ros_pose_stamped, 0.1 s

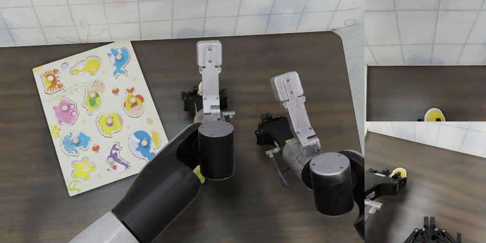R 466 -170 60, 68 18 -71, 25 -97 0, 3. L 551 -54 21, 71 -1 -71, -1 -100 1, 24. Camera 163 23 978, 32 -3 -95, -8 -100 0
right_pose: {position: {x: 0.4658, y: -0.1703, z: 0.0605}, orientation: {x: -0.917, y: -0.119, z: -0.379, w: 0.047}}
right_gripper: {position: 0.0027}
left_pose: {position: {x: 0.5509, y: -0.0535, z: 0.0213}, orientation: {x: 0.923, y: -0.003, z: 0.384, w: 0.007}}
left_gripper: {position: 0.0244}

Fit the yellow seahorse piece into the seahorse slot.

right_pose: {position: {x: 0.4657, y: -0.1704, z: 0.0604}, orientation: {x: -0.917, y: -0.118, z: -0.379, w: 0.047}}
right_gripper: {position: 0.0013}
left_pose: {position: {x: 0.5524, y: -0.0535, z: 0.0204}, orientation: {x: 0.923, y: -0.004, z: 0.385, w: 0.005}}
left_gripper: {position: 0.0225}
